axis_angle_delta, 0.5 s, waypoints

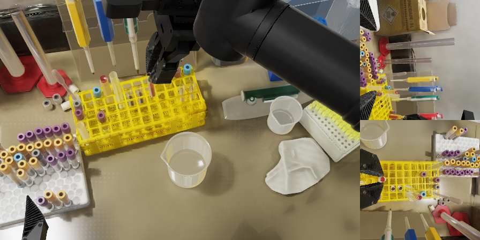R 565 -14 163, -3 34 -94, 100 8 0, 11. L 385 234 219, 97 -12 -23, -14 -99 -4, 95. Camera 165 6 833, 41 -7 -91, -16 -99 0

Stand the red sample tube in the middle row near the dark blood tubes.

right position: 0.6 0.0 -3.7; rotation: 0.50 -0.20 0.84 0.3; gripper: 0.5
